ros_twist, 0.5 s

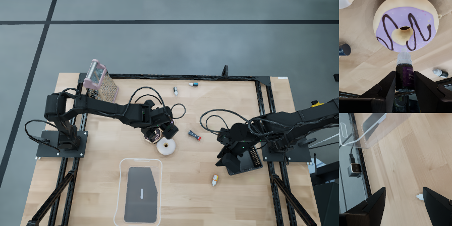R -103 -166 185, -34 56 -75, 78 -29 -56, 40. L 105 33 90, 40 -44 -80, 74 67 1, 18. Camera -295 20 1034, 41 0 -91, 1 -100 0

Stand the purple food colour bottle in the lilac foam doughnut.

right_twist: {linear: {x: 0.000, y: 0.000, z: 0.000}, angular: {x: 0.00, y: 0.00, z: 0.00}}
right_gripper: {position: 0.040}
left_twist: {linear: {x: -0.005, y: 0.006, z: -0.069}, angular: {x: 0.00, y: -0.01, z: 0.04}}
left_gripper: {position: 0.003}
